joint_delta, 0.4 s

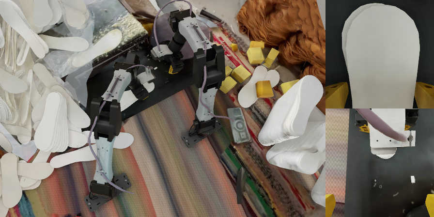R joints -15 109 94 -84 -28 -105, 334 -256 161, -1 49 -87, 100 -2 -2, 94. L joints -43 141 117 -59 12 46, 344 -114 16, -5 -22 -97, -100 0 6, 67. Camera -113 43 1023, 29 -19 -94, -54 -84 0

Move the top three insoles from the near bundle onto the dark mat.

R503507517492494494500 L498508519512490499494
